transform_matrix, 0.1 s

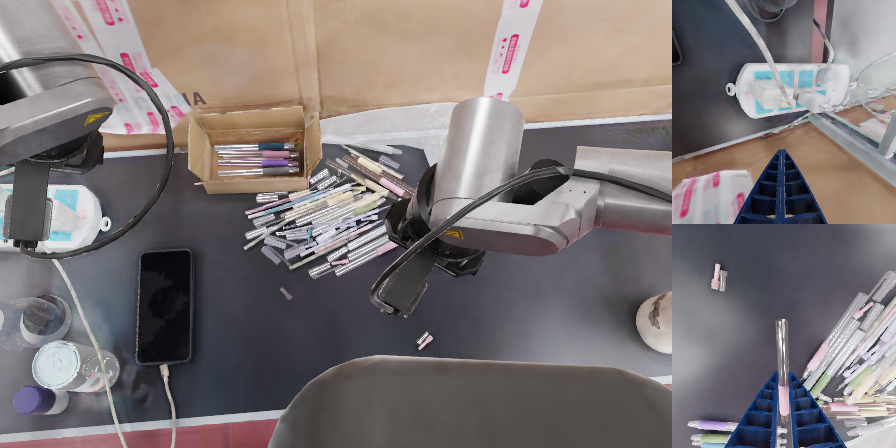R 337 -85 49, 0 3 -100, 47 88 3, 9. L 395 387 162, 4 44 -90, -10 89 44, 0. Camera 131 22 797, 30 1 -95, 4 -100 0
right matrix: -0.884 0.468 0.003 0.337 0.468 0.883 0.028 -0.085 0.011 0.026 -1.000 0.049; gripper: 0.009
left matrix: -0.994 -0.101 0.036 0.395 -0.075 0.894 0.442 0.387 -0.077 0.437 -0.896 0.162; gripper: 0.000

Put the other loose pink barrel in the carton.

right matrix: -0.773 0.631 0.066 0.362 0.634 0.765 0.110 -0.048 0.019 0.126 -0.992 0.098; gripper: 0.000
